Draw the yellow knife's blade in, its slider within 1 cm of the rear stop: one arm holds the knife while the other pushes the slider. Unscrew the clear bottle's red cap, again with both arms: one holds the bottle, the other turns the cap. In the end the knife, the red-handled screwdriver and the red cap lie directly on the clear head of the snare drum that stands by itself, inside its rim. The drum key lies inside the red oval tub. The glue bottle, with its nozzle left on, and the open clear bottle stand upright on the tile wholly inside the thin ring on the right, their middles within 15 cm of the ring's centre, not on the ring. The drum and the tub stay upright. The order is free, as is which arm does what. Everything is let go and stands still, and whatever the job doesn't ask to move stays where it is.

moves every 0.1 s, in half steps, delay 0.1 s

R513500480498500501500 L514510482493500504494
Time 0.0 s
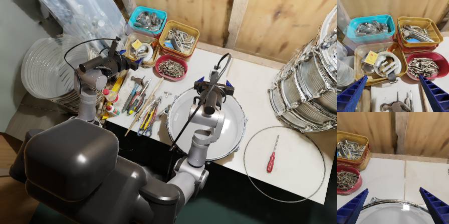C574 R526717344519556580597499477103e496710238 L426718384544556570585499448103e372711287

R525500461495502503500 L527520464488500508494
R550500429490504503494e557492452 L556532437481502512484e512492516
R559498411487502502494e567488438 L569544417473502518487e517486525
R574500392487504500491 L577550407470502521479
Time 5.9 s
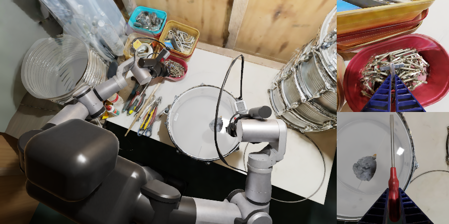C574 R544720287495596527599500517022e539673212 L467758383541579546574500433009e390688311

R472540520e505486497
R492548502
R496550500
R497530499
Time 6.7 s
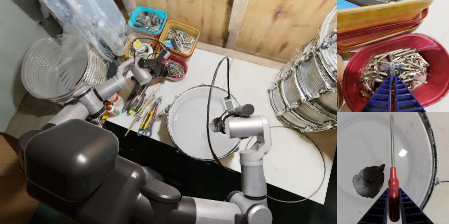C574 R539732291494596527598500521022e539673213 L467759383541579546574500433009e390688311

hold
R502498499499500498515 L500498500500500500515
R502498499499500498515 L500498500500500500515
R502500499500500500513 L498498501500500500512
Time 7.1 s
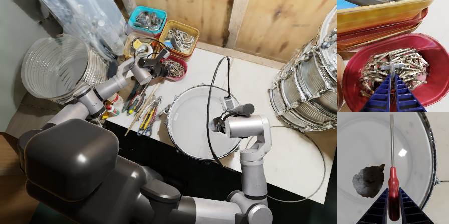C574 R539731292494596527598500521028e539673213 L467759383541579546574500433017e390688311

L499500503
hold
hold
hold
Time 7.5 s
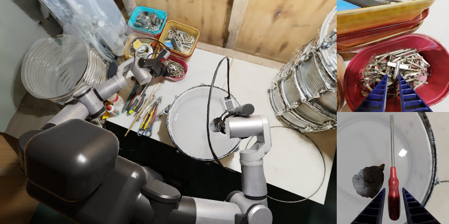C574 R539732291494596527598500521035e539673212 L467759383541579546574500433023e390688311

R502476495508504507500 L497476490495498503500
R501454488516506514500 L493452481492496506500
R494438492525510523500 L486424462486492512507
R480432496534512532500 L476414438478490515507
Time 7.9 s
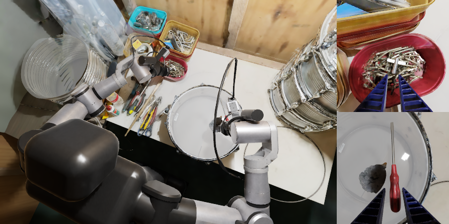C574 R539727290489594533598505519035e539672209 L466755381538582544576500435023e389687312

R454452516537514535484e472536443 L467440411477492516508
R432476534537514535484e459560458 L455478391477492516505
R412492543536512536480 L448506376475492517507
R409496547536512536488 L446512377475492517505
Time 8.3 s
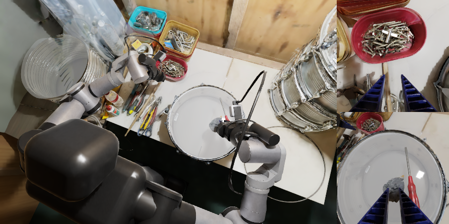C574 R527717295470575559595527513018e532680197 L457744360523593529581498442035e386686314

R425500537528508529486 L448514376476492519506
R444500527520506522492 L446516377476492519500
R469500515510502511500 L452526381477492516506
R488502504 L454538389477492516505e480514492
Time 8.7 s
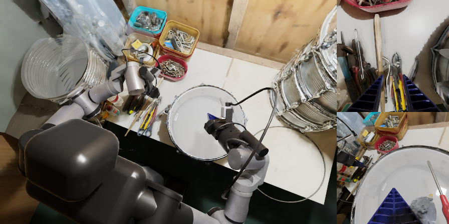C574 R514716302462556573590542514000e522692194 L446746335509599513585499448042e382691311

L464542413480494514505e480502501
L469538446488496512500
L486522471494498505500
L494510487
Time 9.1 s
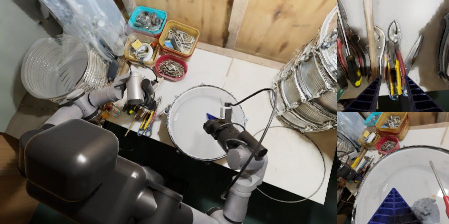C574 R514716302462556574589543514000e522693194 L440753320501600501588500452047e380693310

L498502496
L498502496
L496502497
L496502497
L496502497
L496502497
L496502497
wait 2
